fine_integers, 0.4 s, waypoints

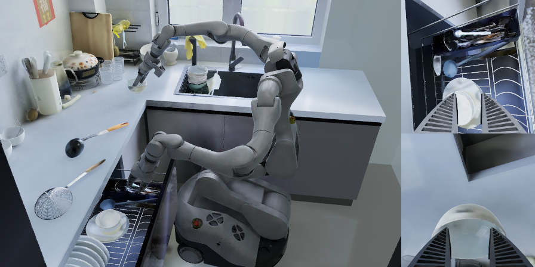R 650 -252 97, 53 -6 -84, 15 99 2, 68. L 380 437 -53, 44 -9 -89, -90 -2 -44, 42. Base. Camera -248 1573 1109, 22 -79 -56, -96 -27 0
65037,-25203,9698,1997,25698,-271,6843,38000,43651,-5347,-20008,20058,-5647,4153,0,0,0

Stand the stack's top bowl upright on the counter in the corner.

65724,-25397,9462,2038,25769,-219,8828,38021,43591,-5348,-19988,19996,-5662,4238,-36,-3,-8
